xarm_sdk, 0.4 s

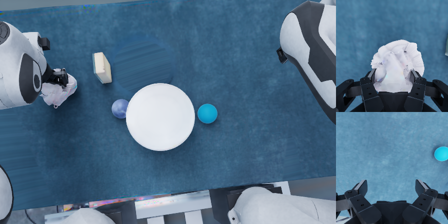R 388 -367 271, 0 0 -100, -16 99 0, 85. L 470 320 88, -2 0 -100, -3 -100 0, 56. Camera 125 10 994, 22 -3 -97, -15 -99 0
right.set_servo_cartesian([387.9, -366.8, 270.8, 179.9, 0.0, -170.8])
right.set_gripper_position(848)
left.set_servo_cartesian([469.5, 319.8, 88.1, 179.8, 1.0, -1.6])
left.set_gripper_position(563)

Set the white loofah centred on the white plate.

right.set_servo_cartesian([387.9, -366.8, 270.8, 179.9, 0.1, -170.7])
right.set_gripper_position(850)
left.set_servo_cartesian([466.0, 322.1, 118.9, 180.0, 0.2, -2.2])
left.set_gripper_position(165)
